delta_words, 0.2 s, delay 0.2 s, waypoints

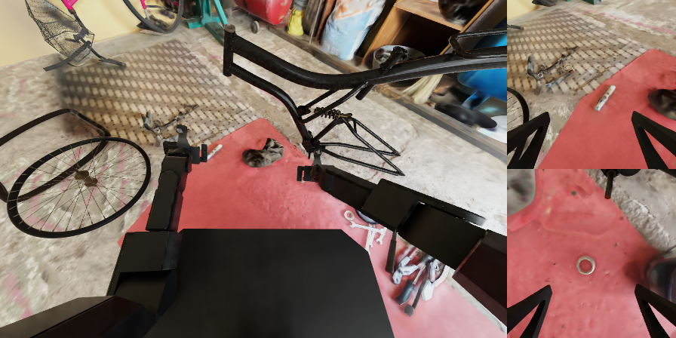R 267 677 348, 3 92 39, 100 0 -9, 99. L -248 507 393, -10 51 85, 99 16 2, 99. Base. Camera 770, 0 87 49, 100 0 0

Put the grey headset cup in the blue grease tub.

R right 0 tipaway 0 L right 0 tipaway 0 B509498505
